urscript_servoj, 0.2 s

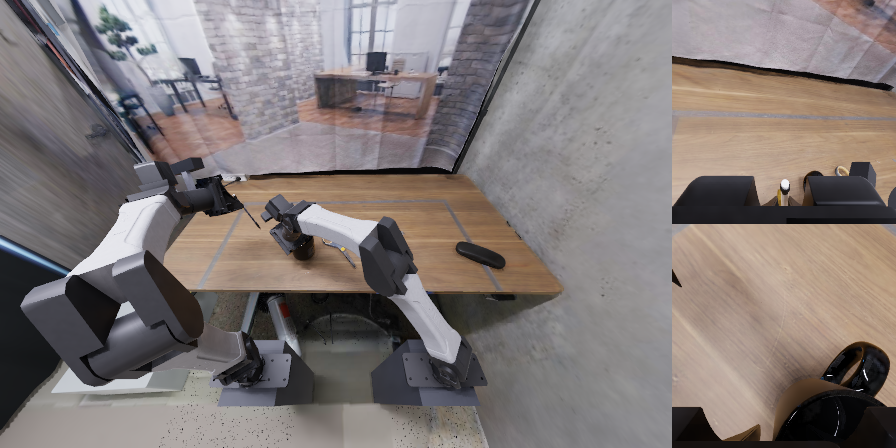R joints 52 137 123 -45 5 5, 349 179 65, 37 35 -86, 71 -71 2, 43. L joints 30 86 75 -28 46 8, 388 331 241, 83 -36 -43, -23 -91 34, 8. Camera -61 22 634, 69 1 -73, 0 -100 -1
servoj([0.9069, 2.3980, 2.1547, -0.7913, 0.0792, 0.0899]) # right
rq_move(107) # right
servoj([0.5161, 1.4940, 1.3151, -0.4914, 0.8071, 0.1366]) # left
rq_move(229) # left

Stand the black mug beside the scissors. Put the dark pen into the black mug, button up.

servoj([0.9086, 2.3205, 2.1748, -0.8308, 0.0687, 0.0965]) # right
rq_move(108) # right
servoj([0.5020, 1.4667, 1.3053, -0.4599, 0.7728, 0.1047]) # left
rq_move(255) # left
